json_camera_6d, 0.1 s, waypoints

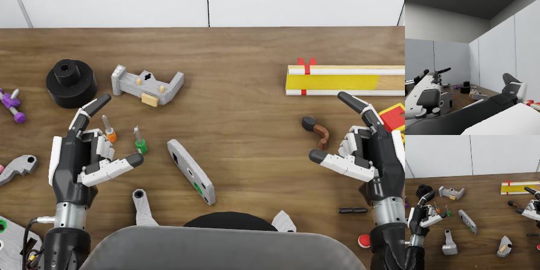R 202 -16 833, -82 -56 -7, 47 -75 47, 105, tips -4 73 185, -4 199 180, -14 122 115, -33 124 111, -52 127 109. L -131 -12 838, 78 -59 -20, -47 -77 43, 105, tips 8 74 183, 7 200 177, 17 123 114, 36 124 110, 55 127 108. Camera 864, -6 -52 -85
{"right": {"position": [0.202, -0.016, 0.833], "rotation": [0.320, -0.357, -0.878, 0.468, -0.746, 0.474], "gripper": 0.105, "thumb": [-0.004, 0.073, 0.185], "index": [-0.004, 0.199, 0.180], "middle": [-0.014, 0.122, 0.115], "ring": [-0.033, 0.124, 0.111], "little": [-0.052, 0.127, 0.109]}, "left": {"position": [-0.131, -0.012, 0.838], "rotation": [0.409, 0.245, 0.879, -0.467, -0.771, 0.432], "gripper": 0.105, "thumb": [0.008, 0.074, 0.183], "index": [0.007, 0.200, 0.177], "middle": [0.017, 0.123, 0.114], "ring": [0.036, 0.124, 0.110], "little": [0.055, 0.127, 0.108]}}

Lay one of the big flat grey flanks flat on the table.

{"right": {"position": [0.202, -0.016, 0.833], "rotation": [0.320, -0.357, -0.878, 0.468, -0.746, 0.474], "gripper": 0.105, "thumb": [-0.004, 0.073, 0.185], "index": [-0.004, 0.199, 0.180], "middle": [-0.014, 0.122, 0.115], "ring": [-0.033, 0.124, 0.111], "little": [-0.052, 0.127, 0.109]}, "left": {"position": [-0.128, -0.010, 0.840], "rotation": [0.370, 0.256, 0.893, -0.438, -0.800, 0.411], "gripper": 0.065, "thumb": [0.009, 0.087, 0.185], "index": [0.008, 0.190, 0.179], "middle": [0.017, 0.123, 0.114], "ring": [0.036, 0.124, 0.110], "little": [0.055, 0.127, 0.108]}}
